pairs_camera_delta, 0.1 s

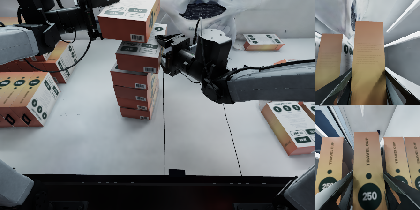R 7 -179 535, -67 -55 51, 2 67 75, 56. L -115 -256 482, 91 -31 26, -1 -66 -75, 57. Camera 550, -1 -66 -75

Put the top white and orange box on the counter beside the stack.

R: position x=+0 y=+0 z=+0 rotation rx=-0.1 ry=+0.1 rz=-0.1 grip=-4 | L: position x=-12 y=-3 z=-1 rotation rx=+0.4 ry=-0.8 rz=+0.9 grip=-4
